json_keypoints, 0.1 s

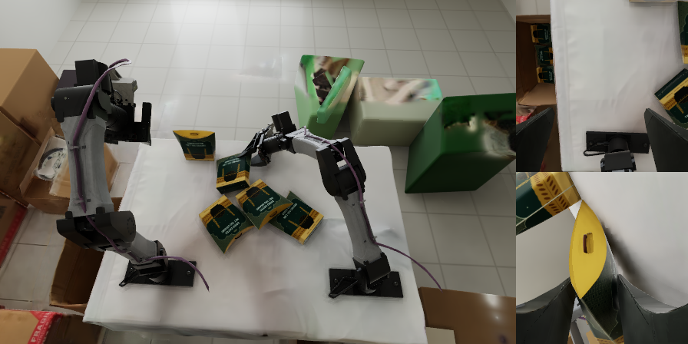R 399 83 42, -5 89 -46, -33 -45 -83, 39. L 278 361 305, 48 2 -88, 1 -100 -1, 87. Camera -197 -6 959, 51 3 -86, 5 -100 -1
{"right": {"points": [405.5, -23.1, 97.8, 409.2, 96.3, 66.7, 389.8, 70.0, 18.2]}, "left": {"points": [219.9, 359.1, 410.4, 278.3, 307.7, 304.5, 277.0, 414.6, 305.9]}}

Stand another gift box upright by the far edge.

{"right": {"points": [406.6, -37.0, 113.3, 411.5, 81.4, 80.4, 393.2, 57.6, 35.9]}, "left": {"points": [219.9, 359.1, 410.4, 278.3, 307.6, 304.6, 277.1, 414.6, 305.9]}}
